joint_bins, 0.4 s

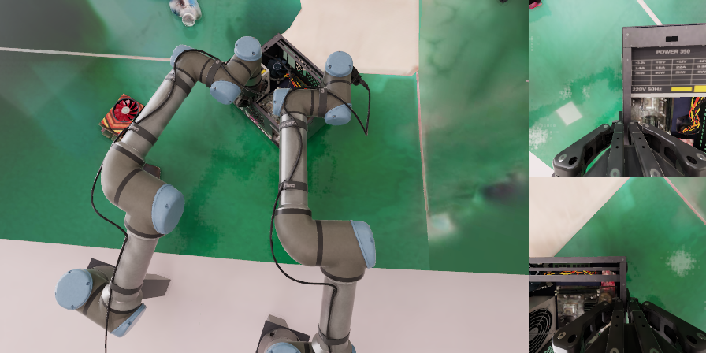R joints -73 -140 -42 -85 86 46, 841 -232 163, 8 -7 -99, -49 -87 2, 6. L joints -101 -141 -38 -94 88 -72, 766 38 160, -5 0 -100, 87 -49 -5, 6. Camera 208 -202 1396, 25 8 -96, 32 -95 0

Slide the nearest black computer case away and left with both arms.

129 134 109 146 127 128 1 128 136 105 149 130 126 1
